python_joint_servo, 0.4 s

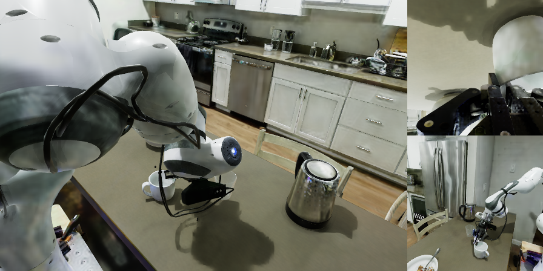R joints 87 -38 -106 -148 18 147 -106, 436 48 70, 8 72 -68, -96 24 14, 8. Camera -4 -505 623, 63 61 -49, 71 -70 5
arm.servo_j([1.527, -0.672, -1.843, -2.575, 0.316, 2.562, -1.854])
arm.gripper.move(0.008)

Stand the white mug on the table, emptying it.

arm.servo_j([1.562, -0.716, -1.875, -2.537, 0.308, 2.604, -1.881])
arm.gripper.move(0.000)
